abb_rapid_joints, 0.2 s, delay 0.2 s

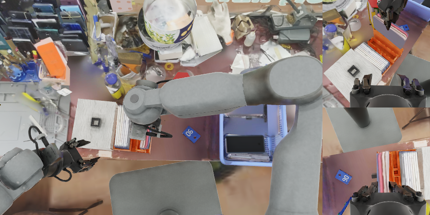R joints 41 72 -86 101 12 -11 -68, 380 21 183, 0 -1 -100, 34 94 -1, 26. L joints -96 -28 153 -129 -71 20 18, 324 204 235, 21 -45 -87, -91 -42 0, 59. Camera 177 11 1228, 24 -4 -97, -18 -98 0
T_ROB_R: MoveAbsJ [40.7,72.2,-86.4,101.5,12.2,-11.2,-67.5], vmax, fine, tool0;
T_ROB_R: g_MoveTo 26.0;
T_ROB_L: MoveAbsJ [-95.8,-28.4,153.4,-128.9,-71.2,19.9,17.6], vmax, fine, tool0;
T_ROB_L: g_MoveTo 58.8;

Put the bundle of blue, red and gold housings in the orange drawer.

T_ROB_R: MoveAbsJ [40.1,75.6,-86.2,96.7,11.4,-6.1,-68.0], vmax, fine, tool0;
T_ROB_R: g_MoveTo 0.0;
T_ROB_L: g_MoveTo 57.8;
